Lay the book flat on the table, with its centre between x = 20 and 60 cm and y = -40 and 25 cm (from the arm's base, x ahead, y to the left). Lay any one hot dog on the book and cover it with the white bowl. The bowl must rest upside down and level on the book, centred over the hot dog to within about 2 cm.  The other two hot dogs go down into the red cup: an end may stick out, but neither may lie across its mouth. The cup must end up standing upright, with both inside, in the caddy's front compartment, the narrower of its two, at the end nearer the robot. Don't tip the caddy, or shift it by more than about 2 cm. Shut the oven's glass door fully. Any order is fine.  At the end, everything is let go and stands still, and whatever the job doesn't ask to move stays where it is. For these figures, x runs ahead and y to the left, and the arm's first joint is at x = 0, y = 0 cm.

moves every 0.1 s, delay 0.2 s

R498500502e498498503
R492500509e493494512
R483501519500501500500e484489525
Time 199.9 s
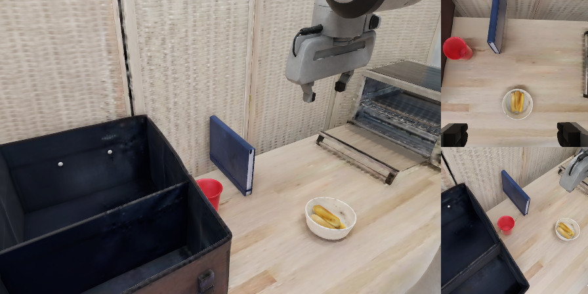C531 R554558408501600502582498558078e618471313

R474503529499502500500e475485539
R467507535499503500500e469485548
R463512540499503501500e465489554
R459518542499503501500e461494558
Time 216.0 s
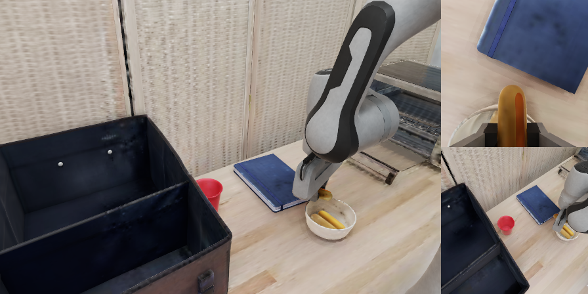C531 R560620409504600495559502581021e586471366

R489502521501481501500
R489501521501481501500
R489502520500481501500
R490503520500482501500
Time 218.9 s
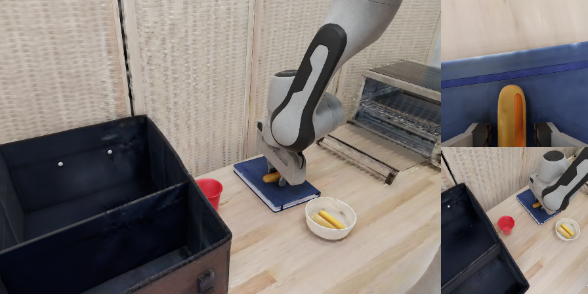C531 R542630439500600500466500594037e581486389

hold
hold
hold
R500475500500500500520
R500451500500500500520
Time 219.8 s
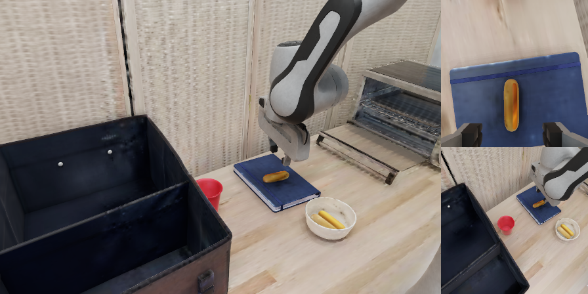C531 R542612439500600501466499594052e586476377

hold
hold
hold
R500500500499502500500e500500500
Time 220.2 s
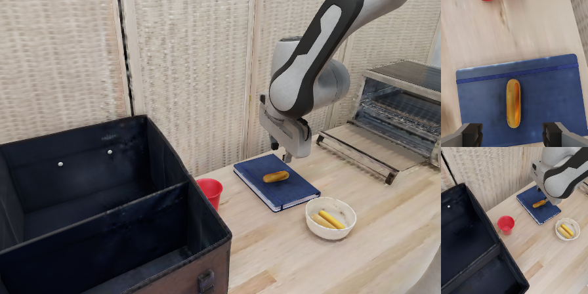C531 R543611439500600500465500594052e587475375

R502500496499505499500e500499498
R507500490499509498500e500497493
R511500483499514497500e500494488
R514499478498518497500e500492484
R515498476498521496500e500492482
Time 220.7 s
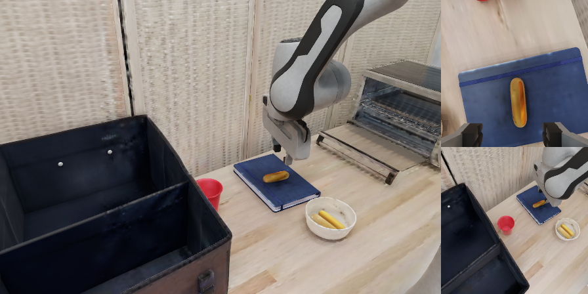C531 R544612436501600498476502597052e587474374

R517498474498523495500e502492481
R519498471498525495500e503491479
R519499468498527495500e504492478
R519499467498528495500e505492478
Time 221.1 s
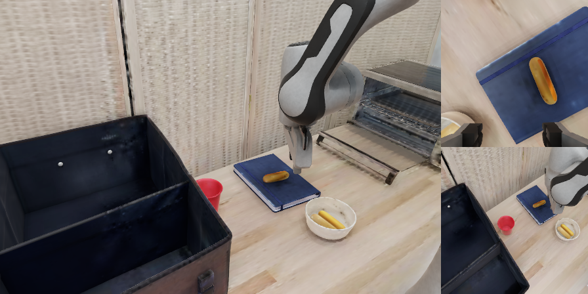C531 R551612426506600494509506599052e588471368

R518499467499528495500e506492478
R518498468499527495500e507493478
R517499468499526495500e508494479
R515499470499524495500e508495481
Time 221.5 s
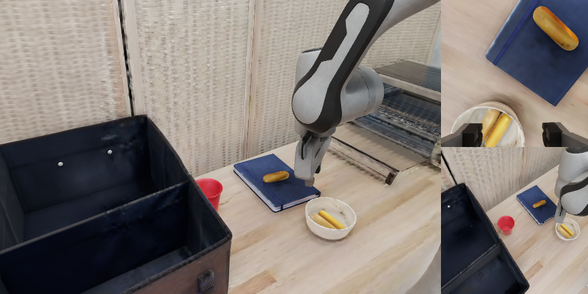C531 R561612411510599487555506584052e590468359

R513500473499521496500e508496483
R511499476499519496500e508497485
R508499480499516497500e508497488
R506499485499511498500e506498491
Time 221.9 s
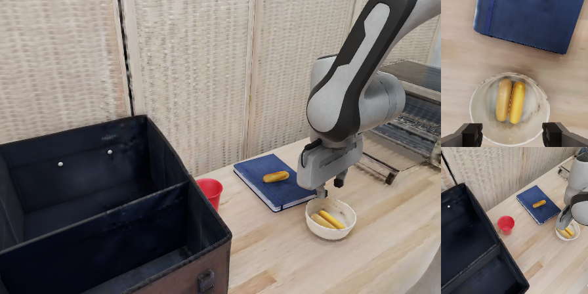C531 R566612401511598482577503563052e593466353

R504500491499506499500e504499495
R502499497e502500497
hold
hold
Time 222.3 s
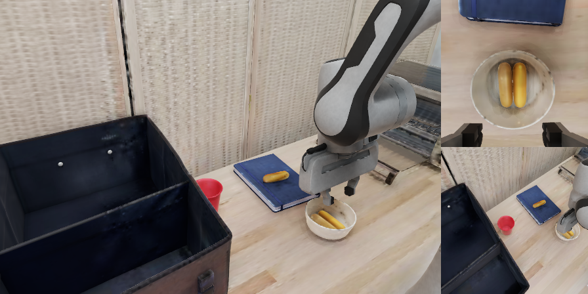C531 R568612396511597479585501552052e595466350

hold
hold
R499515500504500502500
R499529500508501504500
R500537498509501504500
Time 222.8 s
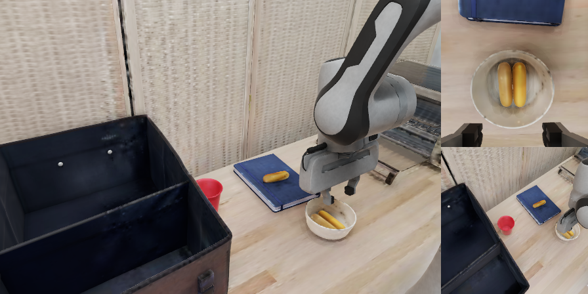C531 R568612396511597480585501552052e594466351

R500524499506500503500
R498515502505500503500
R499514501506500503500
R500517499506500503500
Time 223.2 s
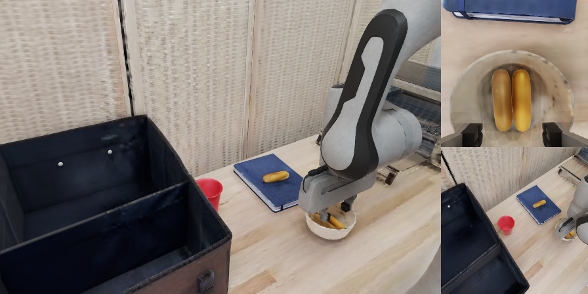C531 R568624396505599491586500551052e585471366

R501515499505500503500
R500507501
R500506501
R500506500502500501500
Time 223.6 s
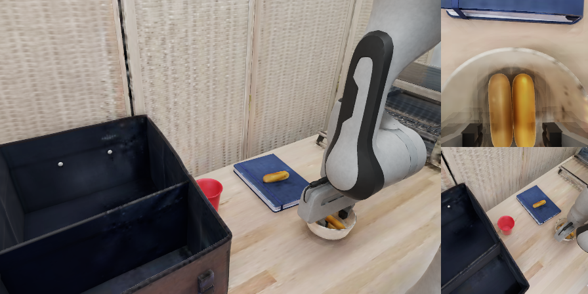C531 R568629396501600497586500551052e581475373

R499507500
R500507499
R500507500500500500495
R501509500500500500495
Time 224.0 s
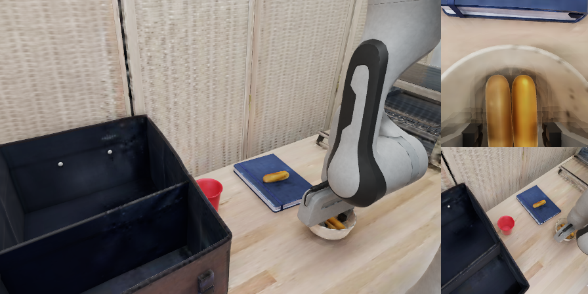C531 R568631396500600500586500551051e579478377

R500507500500500500495
R500502501501500500495
R501500500500500500495
R500500500500500500495
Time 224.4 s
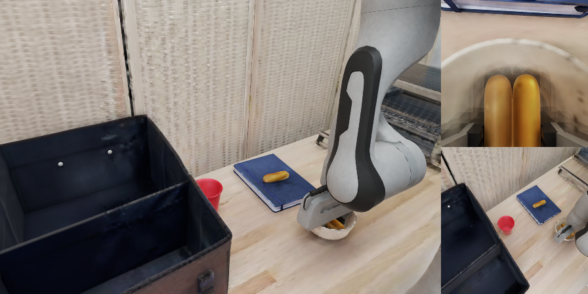C531 R568633396500600500586500551044e578480380

R500500500500500500495
R500500500500500500495
R500501500500500500508
hold
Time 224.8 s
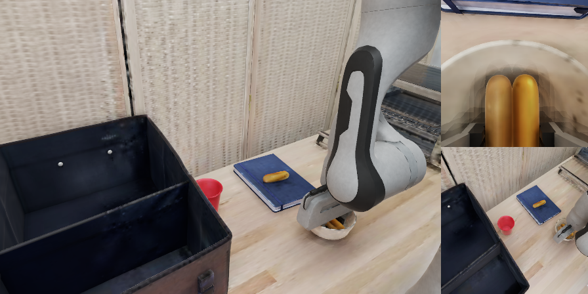C531 R568633396500600500586500551042e578479379

R501476499493500496500
R501451499487500493500
R493441501484503493500e545458414
R488453500485506496500e529479441
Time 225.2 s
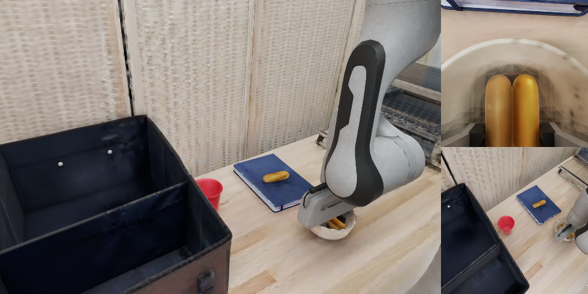C531 R568629396503600494586500551042e581476374

R476480502486510499500
R470492506487514502500
R467494505487515502500
R467491506487515502500
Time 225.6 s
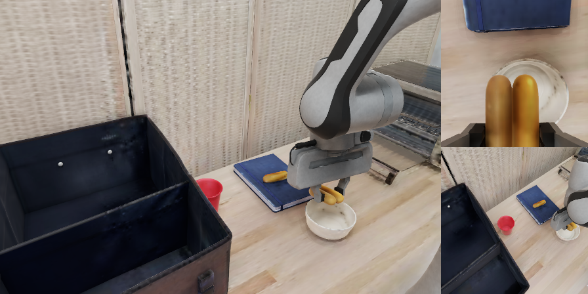C531 R561612397506596473592506540042e592466352

R468491506488514502500
R467492505488514503500
R467492505488515502500
R467492505487515502500
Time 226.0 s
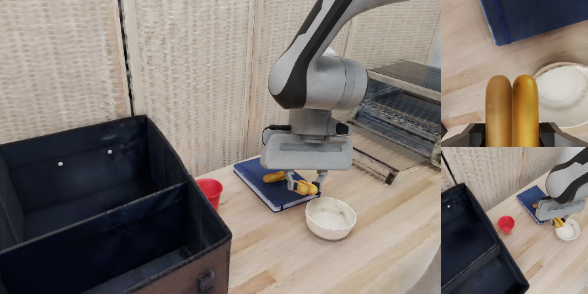C531 R548608399495590456598514516042e588468358

R468492506487515502500
R468494506488515502500
R468496507488514502500
R468498506488515502500
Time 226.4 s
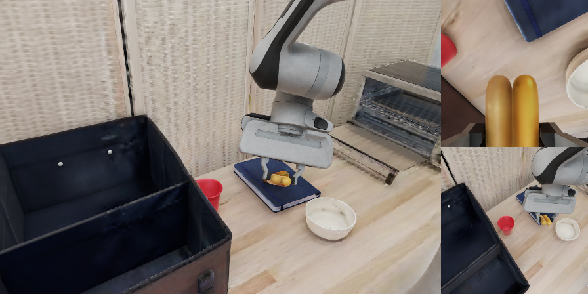C531 R534604400481580443598517490042e584471365

R468500507487515502500
R469500507488515502500
R467500507488515502500
R467500506488515502500
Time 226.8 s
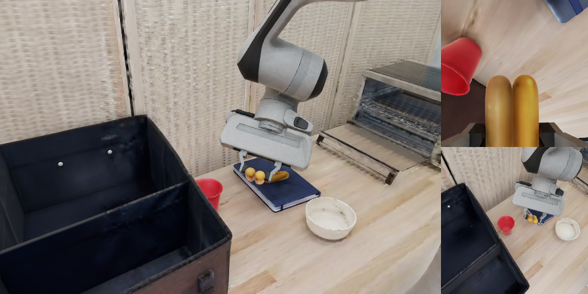C531 R519602403463566434592514463042e579475372

R468501506488515503500
R472501507489513502500
R483501505493509501500
R485500503495507501500
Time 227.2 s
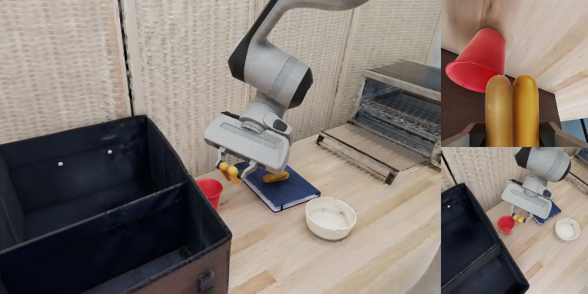C531 R506602405447553434581508442042e576479378

R486500503495508501500
R485502503495507501500
R489503503496505501500
R491501503496504501500
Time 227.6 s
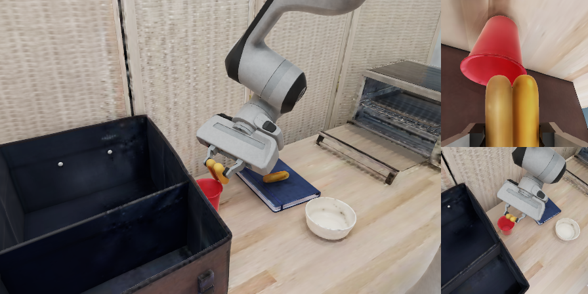C531 R500602406441548435575505434042e574481380

R495501502497503500500
R495502502498503500500
R494502502498503500500
R492501503498504500500
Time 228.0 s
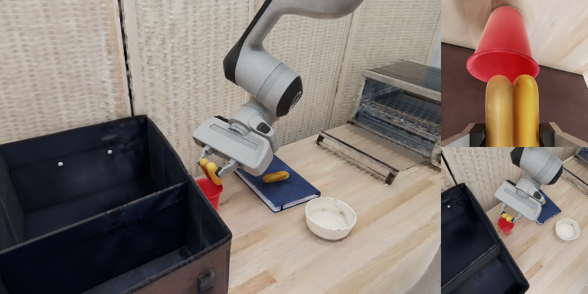C531 R497602406437544436571502430042e573483382

R493502503497504500500
R496502502
R499502501
hold
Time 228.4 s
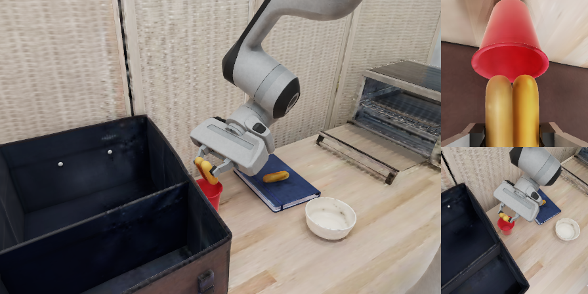C531 R494602407434542438568499427042e573484383

hold
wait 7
R500510500
R500517500
R499520500
